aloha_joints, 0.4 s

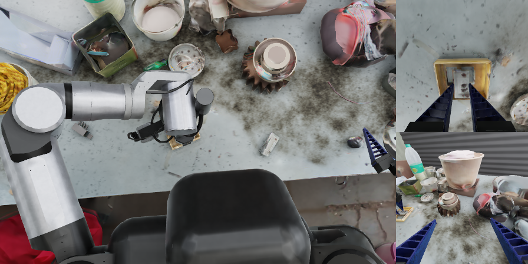R joints 75 -52 -51 -125 11 -41 -9, 248 -410 254, 89 38 -27, 39 -92 -2, 103. L joints 83 179 87 -107 88 69 -107, 305 49 39, -2 8 -100, 95 31 1, 31. Camera 136 12 1024, 15 -1 -99, -7 -100 0
[1.441, 3.124, 1.511, -1.861, 1.538, 1.210, -1.864, 0.30, 1.307, -0.909, -0.885, -2.187, 0.188, -0.713, -0.162, 1.00]

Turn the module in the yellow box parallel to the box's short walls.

[1.455, 3.131, 1.510, -1.852, 1.524, 1.206, -1.865, 0.00, 1.307, -0.909, -0.885, -2.187, 0.188, -0.713, -0.162, 1.00]
